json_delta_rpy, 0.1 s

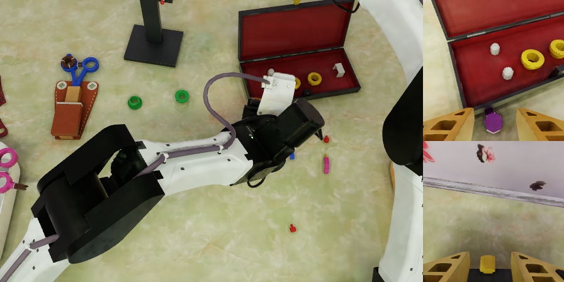R 603 -211 176, 68 13 -72, 18 -98 0, 33. L 385 -144 56, 83 -17 -52, -19 -98 1, 34. Camera 2 3 707, 42 -4 -91, -2 -100 4

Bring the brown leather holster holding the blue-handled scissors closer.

{"right": {"grip": 0.37}, "left": {"position": {"x": -0.5, "y": -0.3, "z": 0.1}}}
